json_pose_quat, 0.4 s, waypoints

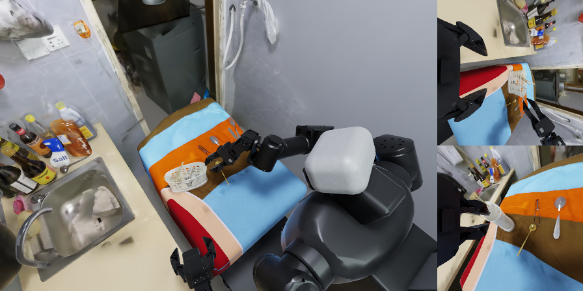R 473 96 164, 35 51 -79, -87 -13 -47, 24. L 263 338 179, 77 -21 -60, -27 -96 -1, 92. Camera 84 341 1032, 44 -34 -83, -61 -79 0
{"right": {"position": [0.473, 0.096, 0.164], "rotation": [0.327, -0.750, 0.574, 0.018], "gripper": 0.024}, "left": {"position": [0.263, 0.338, 0.179], "rotation": [0.055, 0.886, -0.123, 0.445], "gripper": 0.092}}

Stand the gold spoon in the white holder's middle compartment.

{"right": {"position": [0.441, 0.071, 0.114], "rotation": [0.243, -0.861, 0.422, -0.148], "gripper": 0.021}}
